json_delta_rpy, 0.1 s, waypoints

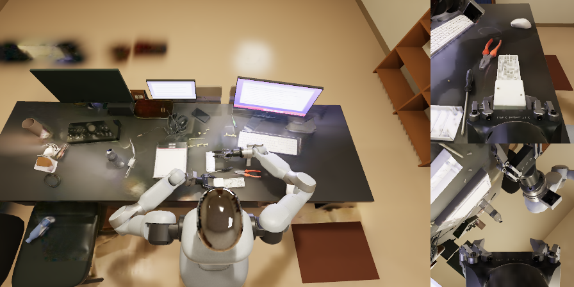R 463 6 185, -5 100 -1, -67 -3 74, 85. L 321 -18 47, 7 -82 -57, -100 -8 -1, 60. Camera -92 27 1413, 46 -3 -89, -2 -100 2

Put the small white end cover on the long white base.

{"right": {"position": {"x": -0.3, "y": 0.1, "z": 0.7}, "rotation": {"roll": -0.2, "pitch": 0.0, "yaw": 0.9}, "grip": 0.85}, "left": {"position": {"x": 0.0, "y": 1.4, "z": -9.7}, "rotation": {"roll": 0.1, "pitch": 0.7, "yaw": -0.3}, "grip": 0.46}}
